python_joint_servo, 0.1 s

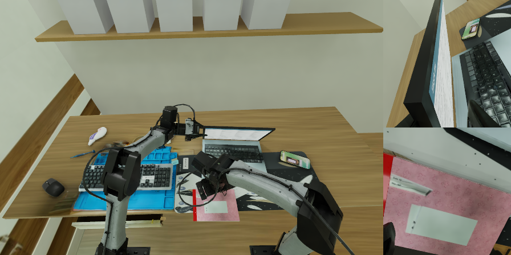R joints 49 97 75 -62 7 29, 228 -68 98, 15 -1 -99, 33 -94 6, 98. L joints -20 127 99 0 63 56, 468 -37 189, 6 -97 -22, -86 6 -50, 34. Camera -51 12 806, 66 1 -75, -1 -100 -2
right.servo_j([0.857, 1.690, 1.301, -1.088, 0.115, 0.503])
right.gripper.move(0.098)
left.servo_j([-0.354, 2.225, 1.729, 0.004, 1.100, 0.985])
left.gripper.move(0.034)

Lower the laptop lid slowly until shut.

right.servo_j([0.967, 1.601, 1.184, -1.011, 0.267, 0.380])
left.servo_j([-0.392, 2.142, 1.607, -0.181, 1.000, 1.353])
left.gripper.move(0.033)
